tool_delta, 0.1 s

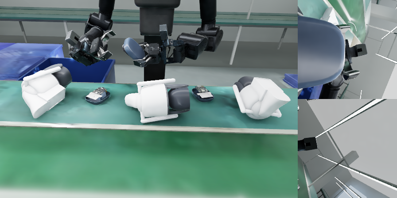R -139 213 813, 82 -46 -33, -4 54 -84, 107. L -67 282 844, -99 11 7, 2 -35 94, 100. Camera 512, 1 52 85, 100 -2 0

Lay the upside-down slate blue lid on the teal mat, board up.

R501496506505502502500 L546500525502525484483
